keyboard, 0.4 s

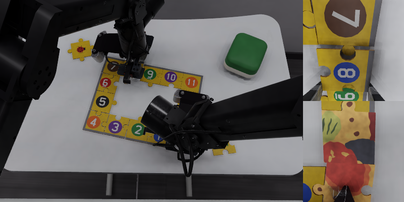R 83 696 226, 3 96 29, 98 3 -21, 0. L -19 689 413, 8 100 -1, 23 -1 97, 50. Camera 711, 2 91 42, 100 -2 0

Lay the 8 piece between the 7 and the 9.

L> f4 x10
